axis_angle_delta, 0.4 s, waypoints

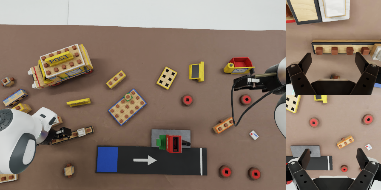R 558 -332 320, 1 3 -100, -5 -100 -3, 87. L 380 360 36, -23 -7 -97, 29 -96 0, 88. Camera 450 10 878, 15 -2 -99, 0 -100 2

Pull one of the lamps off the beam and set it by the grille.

right gripper: 8.8
left position: 0.2 -0.3 -1.2; rotation: -0.36 0.88 -0.30 0.7
